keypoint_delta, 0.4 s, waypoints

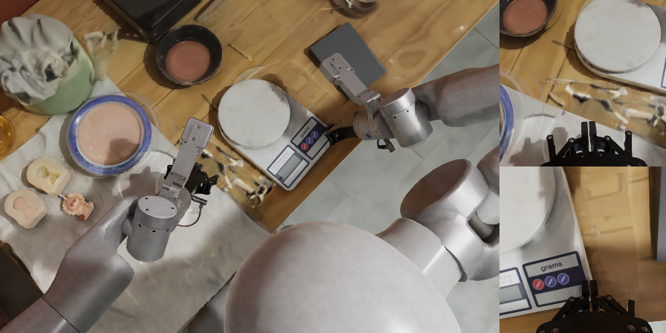R 170 1041 347, -33 91 24, 78 12 61, 2. L -102 986 249, 17 80 57, 94 5 -35, 2. Camera 1067, 0 97 25, 100 0 0

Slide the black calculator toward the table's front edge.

R502493499488498489512502507 L490486470498493512488494510
